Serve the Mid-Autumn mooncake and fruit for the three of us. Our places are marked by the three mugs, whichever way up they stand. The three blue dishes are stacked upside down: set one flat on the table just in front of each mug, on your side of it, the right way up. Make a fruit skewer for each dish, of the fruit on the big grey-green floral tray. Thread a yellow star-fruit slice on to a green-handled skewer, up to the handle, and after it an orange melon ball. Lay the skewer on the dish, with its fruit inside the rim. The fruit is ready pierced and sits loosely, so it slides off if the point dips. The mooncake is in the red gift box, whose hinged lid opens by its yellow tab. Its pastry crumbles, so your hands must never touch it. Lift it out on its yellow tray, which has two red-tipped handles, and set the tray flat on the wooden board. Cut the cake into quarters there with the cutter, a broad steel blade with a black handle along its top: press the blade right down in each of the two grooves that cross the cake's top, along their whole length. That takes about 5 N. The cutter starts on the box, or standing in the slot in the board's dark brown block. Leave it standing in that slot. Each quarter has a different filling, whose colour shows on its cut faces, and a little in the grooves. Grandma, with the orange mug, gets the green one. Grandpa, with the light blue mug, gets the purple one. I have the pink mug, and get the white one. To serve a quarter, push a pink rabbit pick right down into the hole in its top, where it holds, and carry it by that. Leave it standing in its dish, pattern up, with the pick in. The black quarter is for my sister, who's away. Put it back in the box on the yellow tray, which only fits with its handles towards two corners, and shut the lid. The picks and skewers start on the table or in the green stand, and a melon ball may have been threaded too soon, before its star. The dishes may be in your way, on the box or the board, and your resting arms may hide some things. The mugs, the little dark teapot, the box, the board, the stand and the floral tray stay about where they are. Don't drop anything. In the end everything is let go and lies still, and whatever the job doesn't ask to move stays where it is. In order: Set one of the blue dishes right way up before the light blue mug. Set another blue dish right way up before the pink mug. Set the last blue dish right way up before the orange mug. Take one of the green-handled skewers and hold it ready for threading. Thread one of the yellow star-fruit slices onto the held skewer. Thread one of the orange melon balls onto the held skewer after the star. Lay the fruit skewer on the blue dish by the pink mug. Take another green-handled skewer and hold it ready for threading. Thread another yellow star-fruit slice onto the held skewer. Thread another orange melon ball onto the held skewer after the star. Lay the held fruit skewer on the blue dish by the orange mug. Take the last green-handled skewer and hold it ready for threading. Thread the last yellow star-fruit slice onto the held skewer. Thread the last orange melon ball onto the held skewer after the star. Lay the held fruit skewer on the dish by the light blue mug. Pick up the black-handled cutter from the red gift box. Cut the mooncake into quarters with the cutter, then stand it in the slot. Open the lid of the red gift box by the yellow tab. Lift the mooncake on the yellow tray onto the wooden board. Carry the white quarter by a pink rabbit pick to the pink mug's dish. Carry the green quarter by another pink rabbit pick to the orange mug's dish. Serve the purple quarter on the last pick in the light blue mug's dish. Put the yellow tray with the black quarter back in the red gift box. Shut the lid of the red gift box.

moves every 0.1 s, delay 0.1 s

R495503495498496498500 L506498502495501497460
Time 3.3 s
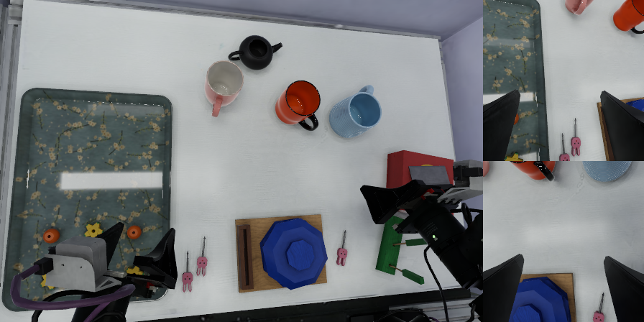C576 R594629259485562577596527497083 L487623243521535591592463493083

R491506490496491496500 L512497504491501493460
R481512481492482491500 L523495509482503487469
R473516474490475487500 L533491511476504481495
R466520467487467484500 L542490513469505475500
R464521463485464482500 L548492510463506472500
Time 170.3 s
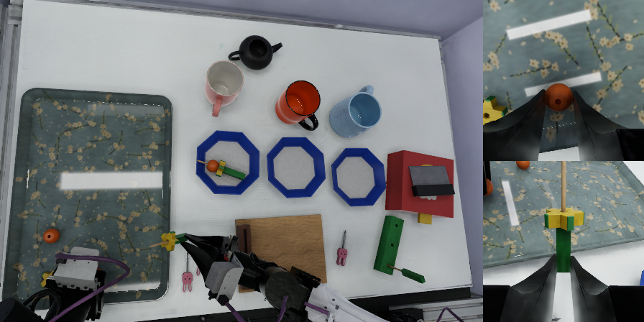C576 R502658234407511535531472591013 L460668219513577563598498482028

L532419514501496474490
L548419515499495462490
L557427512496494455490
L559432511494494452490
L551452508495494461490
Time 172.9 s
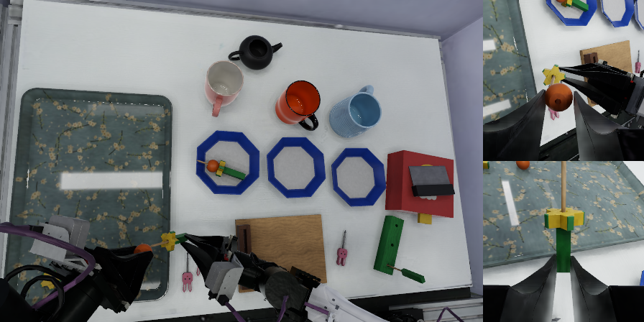C576 R502658234407511535531472591013 L486632234550554568581442487028

L497510504499496503490
L497510504500496503490
L496508503500496503490
L495506503499496503490
L494504503499497503490
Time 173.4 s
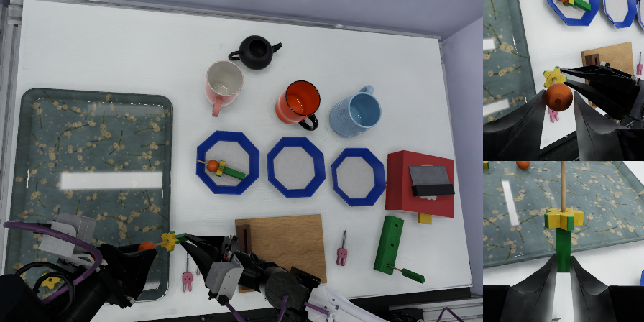C576 R502658234407511535531472591013 L487633235549554568581442488028

L494505503499497503490
L494504503499497503490
L494504503499497503490
L495504502499497503490
L497503502
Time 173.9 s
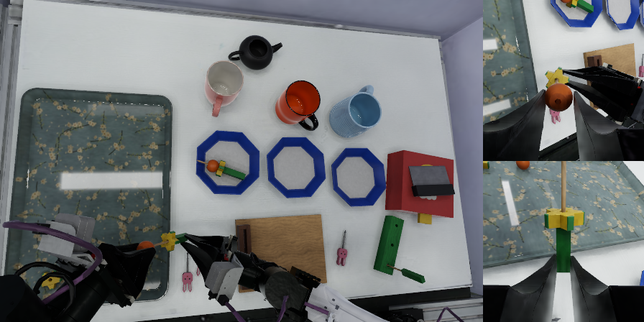C576 R502658234407511535531472591013 L486634235546555569582444490028

L498503501
hold
hold
hold
hold
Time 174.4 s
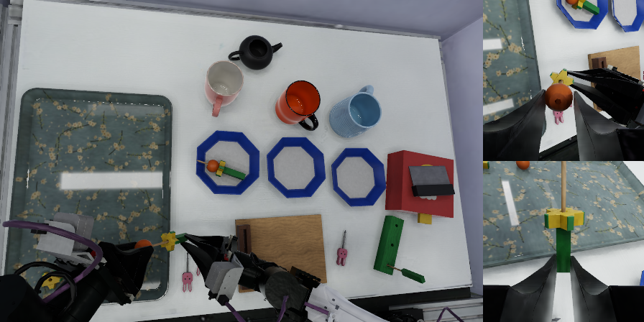C576 R502658234407511535531472591013 L486635235545556569583445491028

hold
L503503500
L504505500
L504505500
L502501500
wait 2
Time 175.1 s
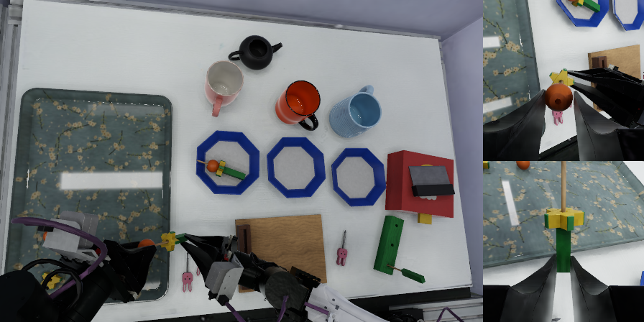C576 R502658234407511535531472591013 L487636235545557569583444492028

hold
hold
hold
hold
hold
hold
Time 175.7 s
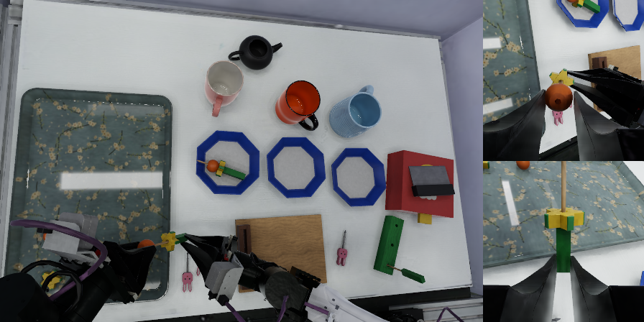C576 R502658234407511535531472591013 L487636235545556569583445491028

L503504501
L505507501
L509513501
L511517502
L513519502
